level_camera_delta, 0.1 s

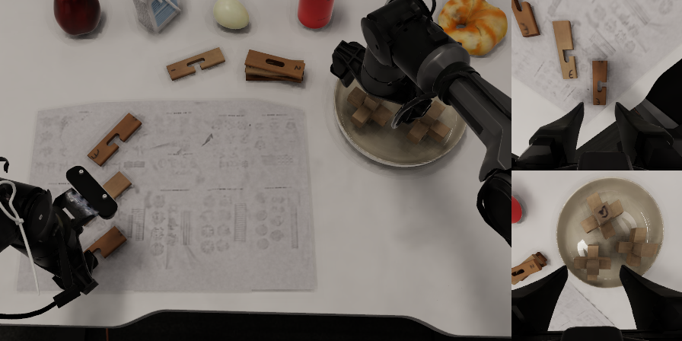R 184 776 425, 9 98 15, 78 2 -62, 83. L -238 802 190, 0 100 0, 69 0 -72, 49. Camera 859, 1 93 37, 100 -1 0

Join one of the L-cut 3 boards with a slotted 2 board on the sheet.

R527461498508482502492 L500500500500500500501
